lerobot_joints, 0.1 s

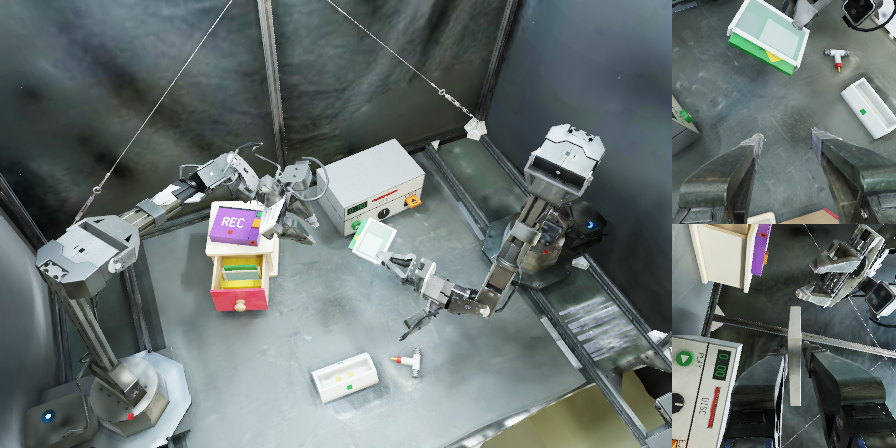R joints 29 14 43 -99 86 41, 32 -81 182, 78 63 3, -21 22 95, 10. L joints 36 6 9 131 -67 -99, 127 36 208, -44 -59 -68, -85 51 10, 38. Camera -480 242 1075, 56 -24 -80, -39 -92 0
{"right_j1.pos": 28.8, "right_j2.pos": 14.2, "right_j3.pos": 43.4, "right_j4.pos": -98.8, "right_j5.pos": 86.5, "right_j6.pos": 40.6, "right_grip.pos": 17, "left_j1.pos": 36.0, "left_j2.pos": 6.2, "left_j3.pos": 8.8, "left_j4.pos": 131.0, "left_j5.pos": -66.6, "left_j6.pos": -99.0, "left_grip.pos": 63}

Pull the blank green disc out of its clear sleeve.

{"right_j1.pos": 28.8, "right_j2.pos": 14.2, "right_j3.pos": 43.4, "right_j4.pos": -98.8, "right_j5.pos": 86.5, "right_j6.pos": 40.6, "right_grip.pos": 0, "left_j1.pos": 35.0, "left_j2.pos": 8.0, "left_j3.pos": 5.7, "left_j4.pos": 129.3, "left_j5.pos": -67.2, "left_j6.pos": -110.4, "left_grip.pos": 63}
